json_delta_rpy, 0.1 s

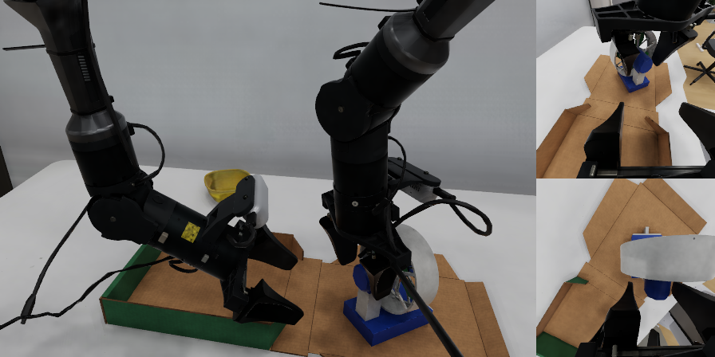R 274 -102 94, 11 -13 -99, -81 -59 -1, 64. L 245 -14 80, 18 -82 -54, -98 -21 0, 90. Camera -167 -73 435, 88 18 -45, 20 -98 0

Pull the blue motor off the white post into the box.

{"right": {"grip": 0.65}, "left": {"grip": 0.91}}
